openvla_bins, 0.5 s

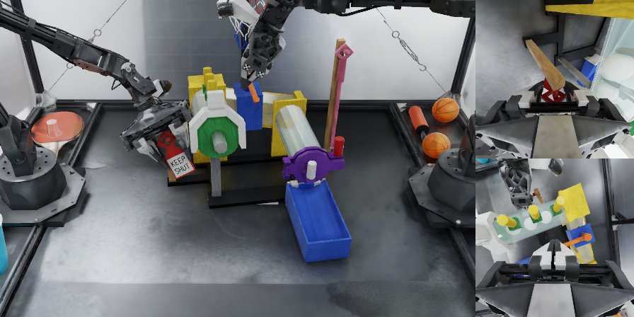R 14 -158 1036, -41 68 60, 21 -57 79, 0. L -127 2 1045, 45 84 31, 89 -42 -17, 46. Camera 729, 0 -81 -59

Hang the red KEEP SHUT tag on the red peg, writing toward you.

128 128 128 128 128 128 0 126 124 136 128 127 127 0
